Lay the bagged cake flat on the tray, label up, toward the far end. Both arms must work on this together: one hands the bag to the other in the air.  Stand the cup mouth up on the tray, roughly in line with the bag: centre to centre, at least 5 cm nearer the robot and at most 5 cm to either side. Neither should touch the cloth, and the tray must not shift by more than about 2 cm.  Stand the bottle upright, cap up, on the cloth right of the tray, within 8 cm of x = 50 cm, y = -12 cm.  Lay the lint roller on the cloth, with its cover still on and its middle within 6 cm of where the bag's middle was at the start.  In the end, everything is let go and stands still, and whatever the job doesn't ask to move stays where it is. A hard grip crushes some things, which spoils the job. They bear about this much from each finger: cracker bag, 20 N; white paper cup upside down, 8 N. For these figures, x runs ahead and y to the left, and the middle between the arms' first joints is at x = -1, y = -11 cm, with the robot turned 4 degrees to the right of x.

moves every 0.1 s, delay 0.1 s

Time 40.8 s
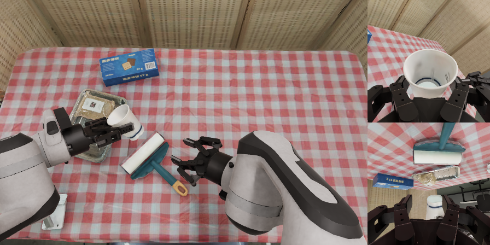C570 R498669293428551546442491419050e545548190 L462665312585529544552436443065e424551214

R489507497490499486500 L468514496509514508500
R487507498490499485500 L465515497510514508500
R487508498489499483500 L462517497511515509500
R489508499491498485500 L468514495509513508500
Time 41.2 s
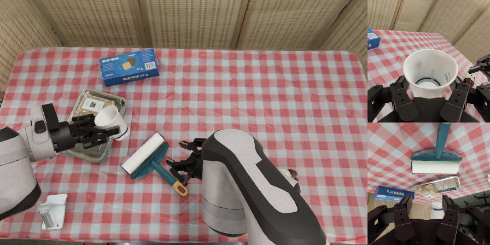C570 R496671292437566541438491422050e543548188 L451670313586534538551449431065e420553220

R486508499490498485500 L464515496509513508500
R485510499489499484500 L462516495510515509500
R487511500490499486500 L467513494509514507500
R484513500490499485500 L464515495510514508500
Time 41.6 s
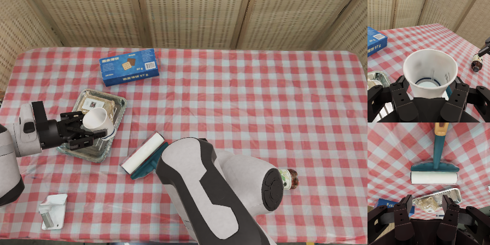C570 R494671290450579534436493424050e541549187 L441675314585540533548464420065e415556225

R484516500488499484500 L462517494510515509500
R486517501489499486500 L468514493508513508500
R486519500488500485500 L467519494509514509500
R487520501488499486500 L468525493510515510500
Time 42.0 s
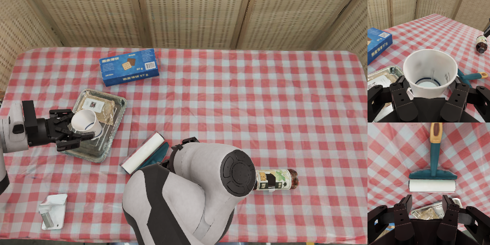C570 R490672289464589527434495425050e540549187 L431680315584545529542479412065e411559229

R489519502489499488500 L476520493507513508500
R490516503491499493500 L483514493503509505500
R491515504491498493500 L487521493500506503500
R491515503489498491500 L488531492499504502500
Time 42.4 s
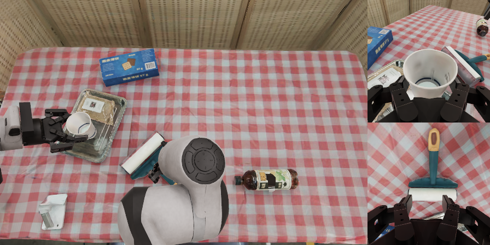C570 R488675288477595521431499427050e540549190 L425686316583548526535490407065e408562233

R489516502488499490500 L486540491498504501500
R488514503489499492500 L487535491498503500500
R487516503487499490500 L489523493498503500500
R488518503484499486500 L491510494
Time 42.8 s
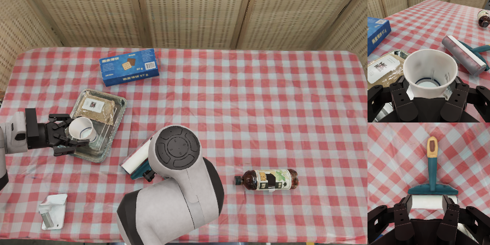C570 R487676287488598513430501429050e541550195 L423696315583549525534490406065e405567239

R488525504487499489500 L493500495
R486529506490499494500 L494495494
R488532505493498498500 L495494493
R492532504494498499500 L495495492
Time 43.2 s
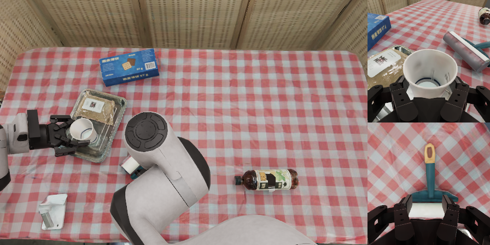C570 R485680286499600504429502430050e543551204 L422699315583549525534490406065e403569241

R494527504496497499500 L496495492
R494522506497497499500 L497494493
R493519507498497500500 L499493495
R493518507 L500493497
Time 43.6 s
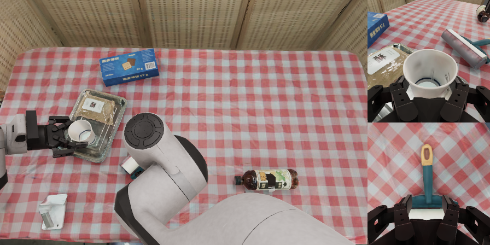C570 R484686285500600501429501430050e544553210 L421699314583550523532490406065e403569241

R493519507 L501495498
R494519507 L502497498
R494517507 L502500498
R495515507 L502501497
